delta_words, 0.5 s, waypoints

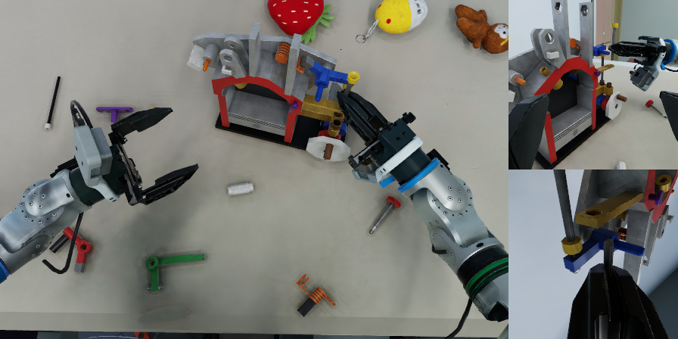R 118 481 285, -63 -11 77, -77 -2 -64, 5. L -97 483 226, 89 -10 45, 45 -1 -89, 81. Camera 663, 0 93 36, 100 0 0

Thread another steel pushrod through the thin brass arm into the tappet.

R right 5 down 1 away 7 cw 1 tipright 1 close 5 L right 0 tipaway 0 open 1
